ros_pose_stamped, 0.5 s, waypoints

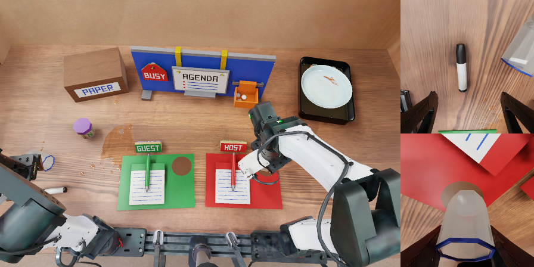R 239 -213 66, 15 -19 -97, 83 55 2, 51. L 152 460 86, 5 0 -100, 99 11 5, 73. Camera -47 1 799, 45 0 -89, 1 -100 1
right_pose: {position: {x: 0.2386, y: -0.2132, z: 0.0657}, orientation: {x: 0.470, y: 0.874, z: -0.050, w: 0.113}}
right_gripper: {position: 0.0505}
left_pose: {position: {x: 0.1517, y: 0.4600, z: 0.0861}, orientation: {x: 0.667, y: 0.745, z: 0.016, w: 0.020}}
left_gripper: {position: 0.0734}

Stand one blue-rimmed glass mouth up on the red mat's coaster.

right_pose: {position: {x: 0.2356, y: -0.2157, z: 0.0631}, orientation: {x: 0.469, y: 0.875, z: -0.059, w: 0.107}}
right_gripper: {position: 0.0086}
left_pose: {position: {x: 0.1423, y: 0.4574, z: 0.0759}, orientation: {x: 0.662, y: 0.749, z: 0.000, w: 0.004}}
left_gripper: {position: 0.0744}
